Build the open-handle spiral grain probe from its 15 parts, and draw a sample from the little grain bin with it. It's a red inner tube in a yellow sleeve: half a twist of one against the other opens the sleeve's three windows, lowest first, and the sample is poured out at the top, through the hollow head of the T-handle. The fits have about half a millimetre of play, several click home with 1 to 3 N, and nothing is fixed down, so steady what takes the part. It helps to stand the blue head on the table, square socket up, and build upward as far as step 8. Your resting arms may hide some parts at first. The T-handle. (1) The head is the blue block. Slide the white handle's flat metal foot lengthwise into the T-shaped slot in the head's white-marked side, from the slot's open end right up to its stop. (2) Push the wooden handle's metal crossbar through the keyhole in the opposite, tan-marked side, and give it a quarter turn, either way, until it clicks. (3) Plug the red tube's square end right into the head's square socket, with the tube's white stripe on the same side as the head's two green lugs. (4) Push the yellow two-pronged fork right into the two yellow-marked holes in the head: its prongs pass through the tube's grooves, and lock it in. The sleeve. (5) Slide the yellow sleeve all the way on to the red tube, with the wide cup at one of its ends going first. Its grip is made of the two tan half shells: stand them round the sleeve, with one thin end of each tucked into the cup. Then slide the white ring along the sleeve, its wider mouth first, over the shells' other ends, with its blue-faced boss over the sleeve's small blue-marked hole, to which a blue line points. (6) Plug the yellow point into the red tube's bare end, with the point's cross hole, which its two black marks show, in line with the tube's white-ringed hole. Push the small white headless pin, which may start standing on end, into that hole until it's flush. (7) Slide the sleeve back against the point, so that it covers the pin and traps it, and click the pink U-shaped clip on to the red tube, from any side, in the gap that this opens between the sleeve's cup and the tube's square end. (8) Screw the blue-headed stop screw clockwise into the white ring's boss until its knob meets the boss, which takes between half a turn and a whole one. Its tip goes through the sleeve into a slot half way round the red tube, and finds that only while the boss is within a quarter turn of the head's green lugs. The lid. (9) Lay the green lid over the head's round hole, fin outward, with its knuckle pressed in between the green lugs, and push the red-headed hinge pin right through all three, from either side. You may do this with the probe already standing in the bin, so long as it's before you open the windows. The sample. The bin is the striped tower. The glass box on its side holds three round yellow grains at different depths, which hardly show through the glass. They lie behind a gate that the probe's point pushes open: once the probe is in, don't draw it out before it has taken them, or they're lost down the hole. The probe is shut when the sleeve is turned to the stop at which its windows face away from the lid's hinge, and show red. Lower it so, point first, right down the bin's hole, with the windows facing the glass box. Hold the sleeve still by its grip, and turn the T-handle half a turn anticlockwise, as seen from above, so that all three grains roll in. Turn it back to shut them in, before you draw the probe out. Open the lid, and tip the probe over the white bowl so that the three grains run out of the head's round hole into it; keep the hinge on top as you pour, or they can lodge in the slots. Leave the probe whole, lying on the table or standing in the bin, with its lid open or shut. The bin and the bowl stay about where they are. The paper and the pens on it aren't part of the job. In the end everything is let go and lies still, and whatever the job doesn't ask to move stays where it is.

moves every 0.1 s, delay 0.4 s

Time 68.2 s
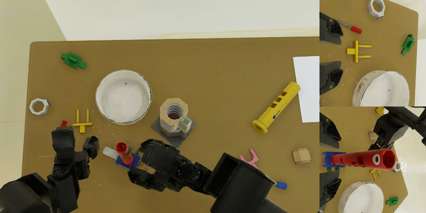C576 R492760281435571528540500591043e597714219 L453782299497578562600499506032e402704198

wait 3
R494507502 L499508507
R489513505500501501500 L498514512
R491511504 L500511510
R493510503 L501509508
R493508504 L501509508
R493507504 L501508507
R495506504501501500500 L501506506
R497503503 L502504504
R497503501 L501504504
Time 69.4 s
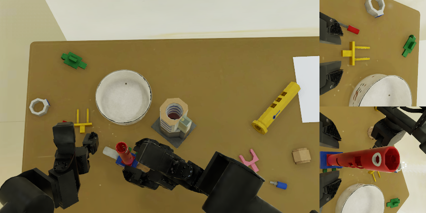C576 R488765282435571528541501591043e594716219 L452787303497578562600500506032e405706201

R496504502 L501504504
R495504503 L501505505
R497503502 L502503504
R498502501 L502502503
R499501502 L502502502
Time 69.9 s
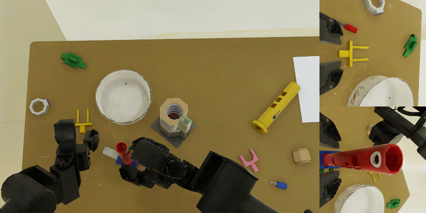C576 R485768283435570529542501591043e592717220 L451790305496578562600500506032e406708202

R499500502 L502501501
L502500501
R500500501500500500460 L502500501500500500468
R500500501500500500460 L502500501500500500468
R500500500500500500467 L502500500500500500478
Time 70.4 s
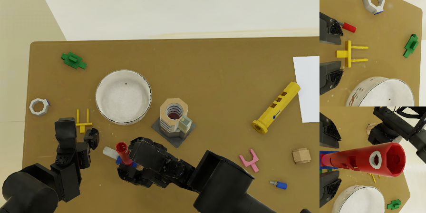C576 R484769284435571529542501591043e591717220 L451792306496578562600500506032e407708203

R500499500500500500474 L501501500499500500487
R500499500500500500473 L502501500499500500487
R500500500500500500473 L502501500500500500487
hold
hold
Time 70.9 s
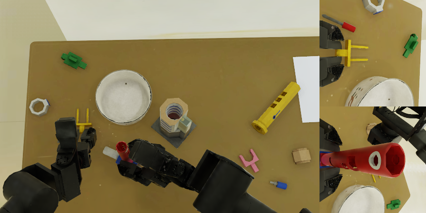C576 R484769284435571529542501591028e591717220 L451792307496578562600500506014e407709203

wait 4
L501486498
L502472496500502500490
L504467489501505500490
L507472479502507500490
L510485469501508500490
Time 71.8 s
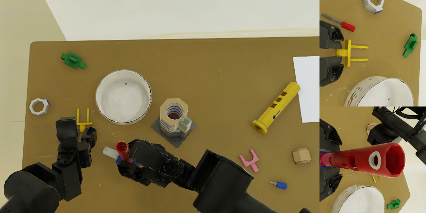C576 R484769284435571529542501591028e591717220 L452791306496579562600500507014e407708203

L511493466501508499490
L512496465501509499490
L512499464501508500490
L512502465502507500490e494488478
L513505464501507500490e495489479
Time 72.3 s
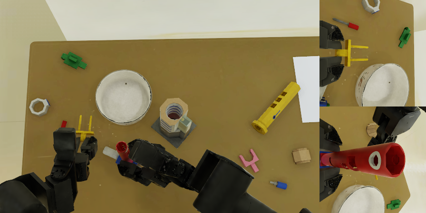C576 R484769284435571529542501591028e591717220 L456780296503578563600499496014e399701198

L507503477500504500490
L509503479501505499490
L512504474503507499490
L515509464501508500490
L509505476500505500490
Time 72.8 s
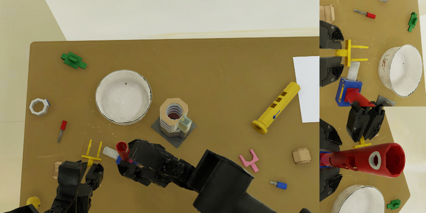C576 R484769284435571529542501591028e591717220 L461780279512576564599499483014e394695188

L511504482501505500490
L513504484503507500490
L514507480502507499490
L510505485502505500490
L506503491
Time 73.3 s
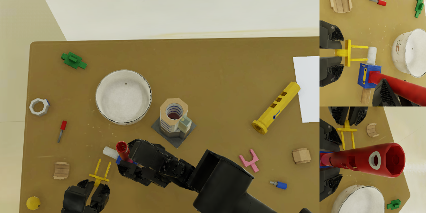C576 R484769284435571529542501591028e591717220 L466783267519574564596499472014e392691184

L508502496501503500490
L509501500501503499490
L508501501501503500490
L507500502502503500490
L506500502
